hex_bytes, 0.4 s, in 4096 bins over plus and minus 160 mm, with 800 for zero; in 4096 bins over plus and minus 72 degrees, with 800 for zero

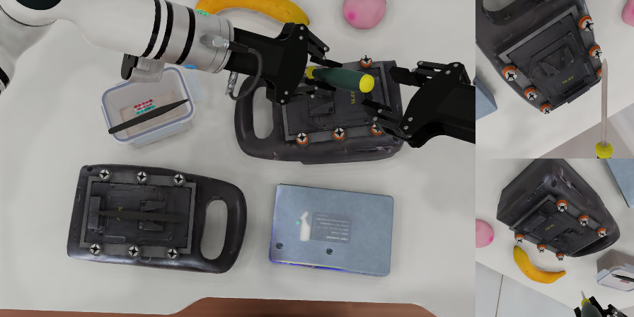R 121 527 214, -59 64 49, -64 -1 -77, 42. L 61 579 261, 83 55 0, 27 -41 87, 20. Camera 800, -6 96 27, 100 7 0

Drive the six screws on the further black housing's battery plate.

7E67FAA197C97FB802580800800800800800800FFF
